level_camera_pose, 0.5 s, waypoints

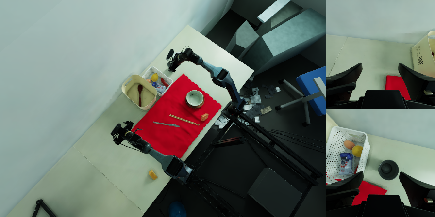R 82 1238 666, -37 92 16, 44 2 90, 99. L -271 1174 159, -56 74 36, 54 1 84, 100. Camera 1376, 1 97 25, 100 -1 0
R520810416463592516544502590099 L432794290444574536554501584100

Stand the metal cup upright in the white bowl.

R523813421466593517543499590099
